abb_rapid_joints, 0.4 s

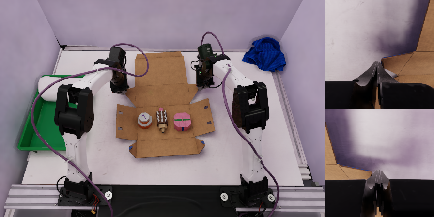R joints 17 130 109 -45 1 13, 489 -156 43, 40 11 -91, 7 -99 -9, 0. L joints -14 121 95 -41 -3 -20, 454 199 49, 40 -4 -91, 11 -99 9, 0. Camera -178 9 943, 52 1 -85, 1 -100 0
T_ROB_R: MoveAbsJ [16.8,130.4,109.3,-44.5,0.5,13.1], vmax, fine, tool0;
T_ROB_R: g_MoveTo 0.0;
T_ROB_L: MoveAbsJ [-13.9,120.9,95.2,-41.3,-2.6,-19.8], vmax, fine, tool0;
T_ROB_L: g_MoveTo 0.0;

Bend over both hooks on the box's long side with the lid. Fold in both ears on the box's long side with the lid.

T_ROB_R: MoveAbsJ [17.6,129.8,110.8,-46.0,-0.7,13.7], vmax, fine, tool0;
T_ROB_L: MoveAbsJ [-14.1,120.8,96.3,-41.7,-2.1,-19.9], vmax, fine, tool0;
